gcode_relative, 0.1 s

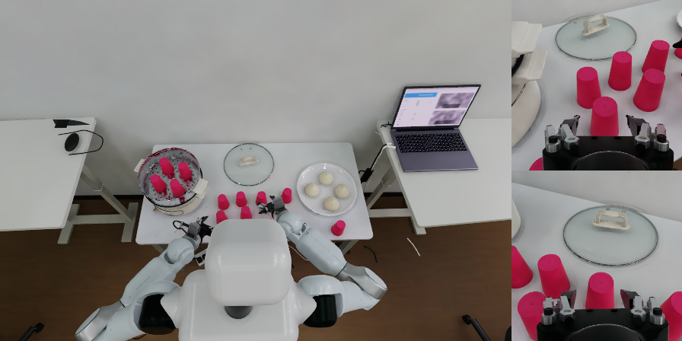R 511 -102 122, 68 30 -67, 39 -92 -1, 64. L 414 141 120, 67 -32 -67, -44 -90 -1, 63. Camera -93 -48 1414, 51 -1 -86, -3 -100 -1

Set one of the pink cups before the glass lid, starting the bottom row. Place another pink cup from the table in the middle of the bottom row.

T1 G91 G1 X8.7 Y4.1 Z-12.0 A0.4 B-0.1 C-0.1 S63.4
T2 G91 G1 X9.0 Y-7.0 Z-11.4 A-0.2 B-0.1 C0.1 S62.6
